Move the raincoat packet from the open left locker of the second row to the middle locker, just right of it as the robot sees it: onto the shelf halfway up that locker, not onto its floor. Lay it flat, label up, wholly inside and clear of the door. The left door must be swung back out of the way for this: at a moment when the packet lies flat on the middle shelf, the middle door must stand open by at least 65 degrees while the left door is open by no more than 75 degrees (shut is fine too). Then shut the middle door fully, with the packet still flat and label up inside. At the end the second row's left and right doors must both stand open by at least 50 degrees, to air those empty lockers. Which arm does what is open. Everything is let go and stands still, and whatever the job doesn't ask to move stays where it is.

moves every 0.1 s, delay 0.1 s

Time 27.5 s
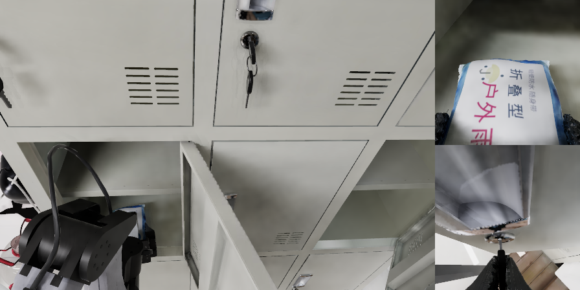C547 R618659296439569539562512577007 L457685347480540589598503520084

R506497497499498497500 L499502499
R504497498499498497500 L499502498
R503497498 L499502498
R503497498 L499502499
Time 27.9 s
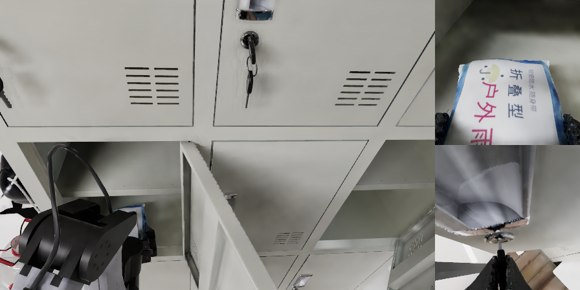C547 R619659296440570539562511577008 L457685347480540589598502521084

R502497498 L499502498
R502497498 L499502499
R502497498 L499502499
R502497498 L500502499
R502497498 L500502499
R502498499 L500502499
R502498499 L500502499
R501498499 L500502499
R501498499 L500502499
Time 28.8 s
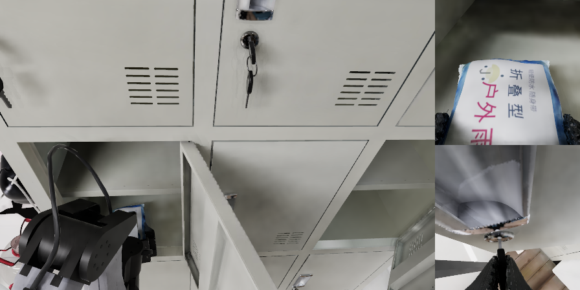C547 R620659295440570538562511578008 L457685347480540589598503521084

R500498499 L500502499
R500498500 L500502499
R500498500 L500502499
R500498499 L500502499
R500498499
R500498499
